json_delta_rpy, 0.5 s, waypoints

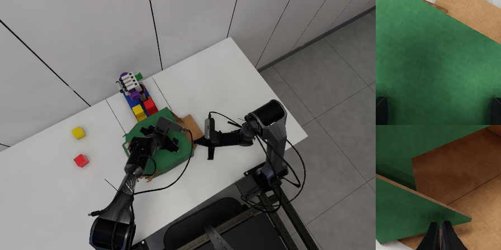R 274 -139 38, 46 73 -50, 85 -53 0, 0. L 339 -31 138, 22 -38 -90, -87 -49 0, 77. Camera 79 19 1038, 27 -16 -95, -51 -86 0

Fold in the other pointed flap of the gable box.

{"right": {"position": {"x": 14.1, "y": 19.6, "z": -0.3}, "rotation": {"roll": 0.4, "pitch": -0.3, "yaw": -0.5}}, "left": {"position": {"x": -9.0, "y": 9.5, "z": -27.0}, "rotation": {"roll": 3.2, "pitch": 3.5, "yaw": -0.1}}}
